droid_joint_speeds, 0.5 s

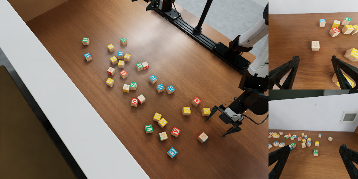R joints 1 1 2 -4 -3 0, 242 -233 206, 100 7 -5, 7 -100 -1, 100. L joints 35 107 45 20 30 23, 396 432 58, 81 -2 -59, -2 -100 1, 84. Camera 782 355 794, -29 -35 -89, -76 65 -1

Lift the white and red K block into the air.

[0.00, 0.00, 0.00, 0.00, 0.00, 0.00, 0.00, -0.10, 0.22, 0.11, 0.15, -0.09, -0.08, 0.18]
